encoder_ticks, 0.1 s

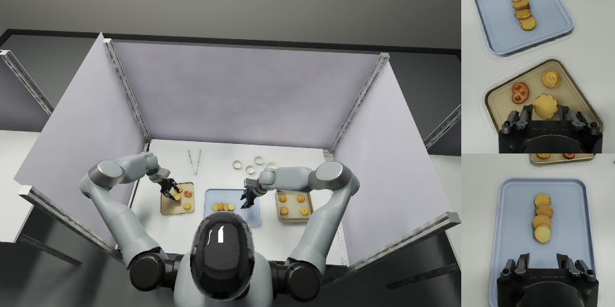R joints -144 -66 67 93 69 -13 -25, 436 -51 66, -2 39 -92, 100 4 0, 48. L joints 144 46 -54 -72 -46 -23 48, 462 301 52, -13 -37 -92, -94 33 0, 43. Camera -142 -19 1387, 56 3 -83, 6 -100 1
409,1295,2813,3107,2828,1898,1767,48,3686,2575,1433,1227,1527,1788,2593,43

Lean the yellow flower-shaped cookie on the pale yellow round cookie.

430,1315,2791,3119,2816,1890,1758,49,3674,2581,1434,1203,1524,1816,2590,40
